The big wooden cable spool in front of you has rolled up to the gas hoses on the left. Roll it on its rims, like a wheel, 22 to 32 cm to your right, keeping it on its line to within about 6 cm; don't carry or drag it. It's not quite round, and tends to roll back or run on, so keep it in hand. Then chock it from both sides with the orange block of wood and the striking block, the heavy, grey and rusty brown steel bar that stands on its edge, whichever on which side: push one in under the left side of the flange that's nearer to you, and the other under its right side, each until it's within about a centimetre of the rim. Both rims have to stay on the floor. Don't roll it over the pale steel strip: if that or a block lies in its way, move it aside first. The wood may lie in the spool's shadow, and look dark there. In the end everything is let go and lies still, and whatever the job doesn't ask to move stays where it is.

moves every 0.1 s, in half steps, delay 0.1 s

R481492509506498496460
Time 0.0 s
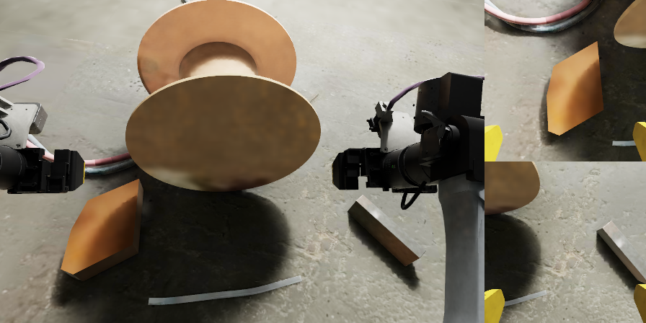C554 R566608324496588547600502504094 L426608318500588547600497505095

R465484518512498493460
R422468529525490487460
R396454534535484486460
R371444538541478484464
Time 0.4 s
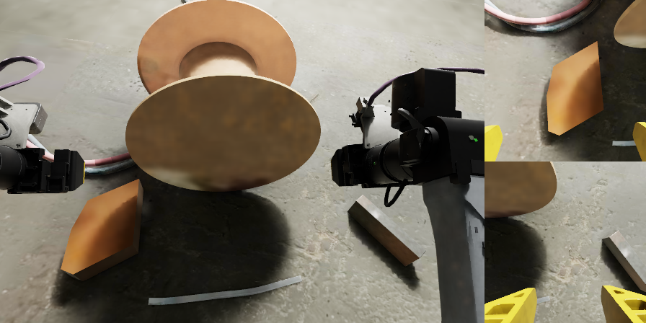C554 R556606327496586551599498512037 L426608318500588547600497505095

R367438542543478485483
R363440546545478485500
R363436550545478485500
R359430554547476487500
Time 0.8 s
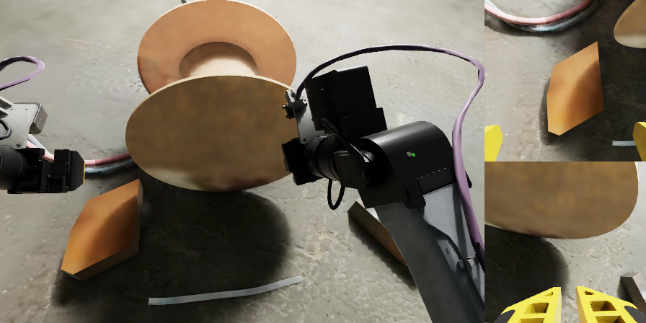C554 R528600330488575565593484534011 L426608318500588547600497505095

R356424556549476487500
R355424553549474487500
R351422551549472487500
R349422549549470487500
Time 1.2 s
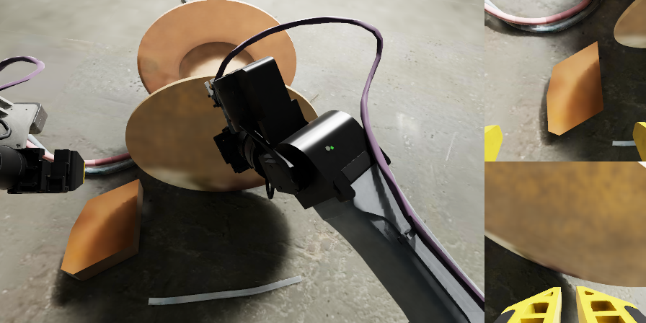C554 R505594335481564574584472546011 L426608318500588547600497505095

R347422547549468487500
R349426545547468487500 L498512502500518504485
R349428545545466489500 L494526506500536508485
R365446554539472492500 L488552507495562514492
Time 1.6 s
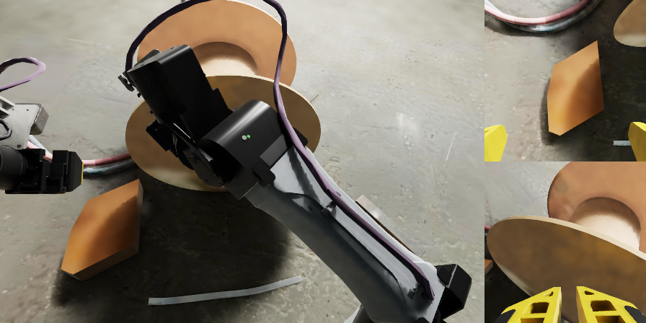C554 R476587342468550581570455555011 L426610318502589546600498500080

R380466563532478494500 L477568509495580518500
R411492575522488497500 L473584510491590519500
R429510580514492501500 L471594512491596519500
R452514571510496503500 L469596512489598517500
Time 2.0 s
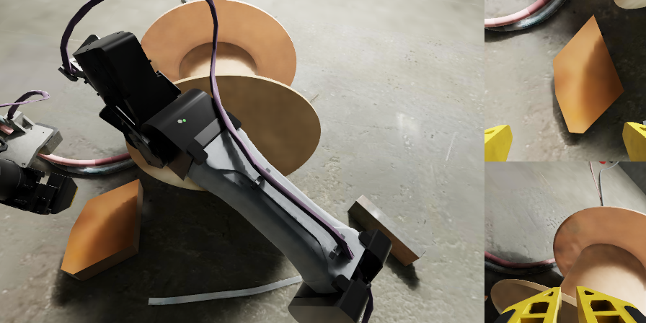C554 R461587351463543582563447556011 L422621318509592538595503470080

R466510566508498504500 L467596508491598517500
R484498541508498506500 L467594508491596517500
R491488521508498508500 L468594504489596517500
R500486508508496508500 L466594504489596515500
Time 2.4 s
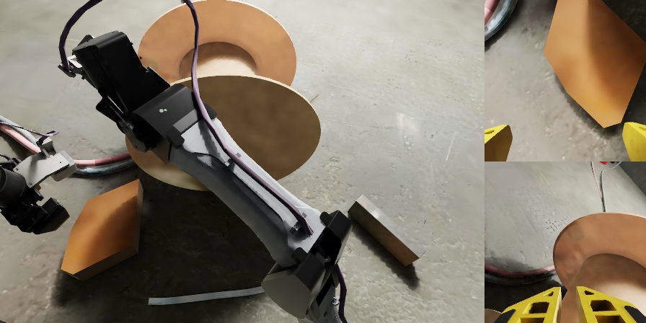C554 R457592360464543583563446556011 L416639320517596523569505428080

R504492504506498506500 L462598502485594517500
R510488503506498506500 L462596496483588515500
R516470501509498511500 L466592494483582515500
R518468499509498511500 L477572489485562509500
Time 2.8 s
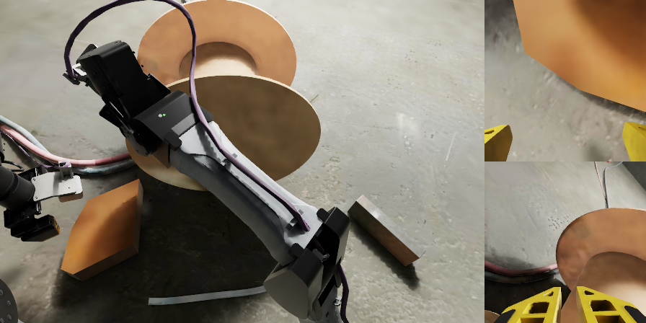C554 R457597361463544582562446557011 L411655323516598509533503406080

R522474499508500508500 L485556487486544503500
R526502502500502500500 L493532486490526501500
R530530504494504492500 L497518486492516500500
R534562502485504481500 L501508484494508498500
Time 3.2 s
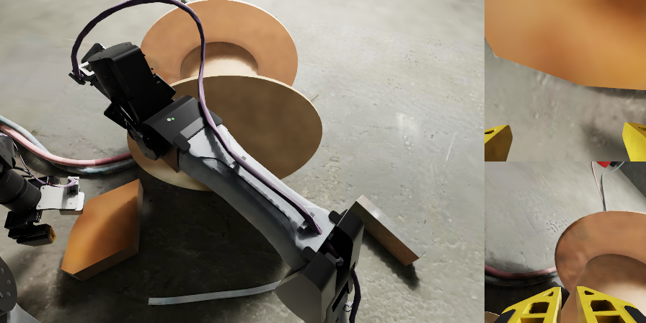C554 R459596361462541583563446556011 L409661323514599503516501401080

R538592502478506473500 L503506484492506496500
R534592502478506473500 L505506482492502496500
R530592502477506475500 L505504482492502496500
R528590502477506477500 L505504482492500496500
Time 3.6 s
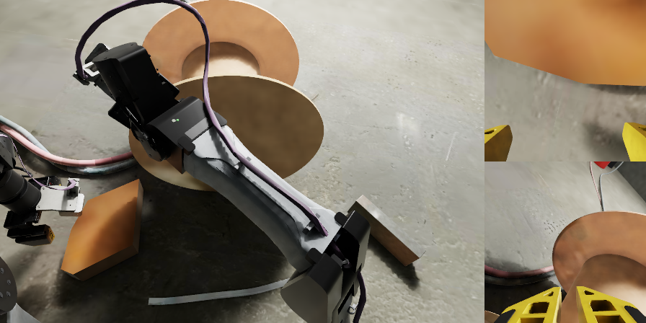C554 R460595361462541583562444555011 L408662323513599504514502401080

R528590502477508477500 L505504484492500496500
R528588502477508477500 L505504488492500496500
R528588502477508477500 L504502492
R528588502477508477500 L502500496
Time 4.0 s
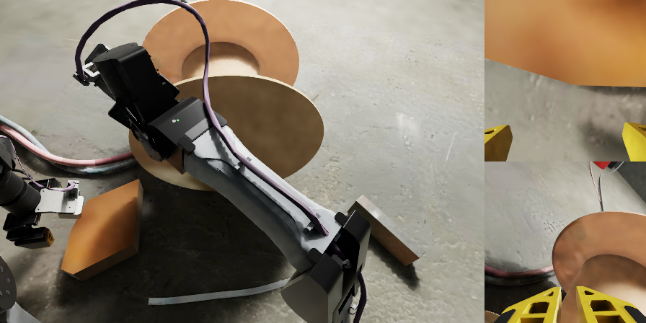C554 R460595361462540583562444555011 L409662321515599500514498401080

R528588502477508477500
R528588502477508477500 L500496504
R528588502477508477500 L498496504
R528588502477508477500 L498496504
R528588502477508477500 L498496504
R528588502477508477500 L498496504
R528588502477508477500 L498496504
R528588502477508477500 L498496504
R528588502477508477500 L498496504
R528590504477508477500 L500496504
R528588502477508477500 L500496504
